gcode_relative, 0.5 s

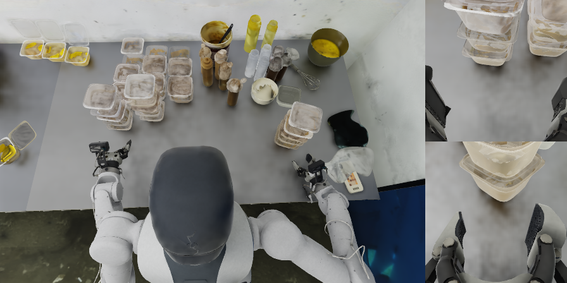R 313 -483 58, 90 38 -20, 39 -92 -1, 76. L 387 383 153, 96 10 -27, 10 -99 0, 120. Camera 45 -46 1114, 33 -1 -94, -2 -100 0

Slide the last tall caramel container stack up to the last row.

T1 G91 G1 X5.8 Y-4.7 Z-1.1 A-0.3 B0.0 C0.5 S74.8
